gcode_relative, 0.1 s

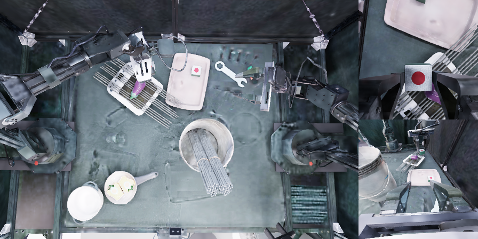R 201 -206 164, 14 93 -34, 99 -14 1, 52. L 272 88 126, 3 -24 -97, -98 -19 1, 36. Camera 3 -2 882, 12 -2 -99, 1 -100 2

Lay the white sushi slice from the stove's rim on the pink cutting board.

T1 G91 G1 X0.0 Y0.0 Z0.0 A0.0 B0.0 C0.0 S52.2
T2 G91 G1 X3.6 Y-11.8 Z-7.4 A0.0 B0.0 C-2.2 S29.2
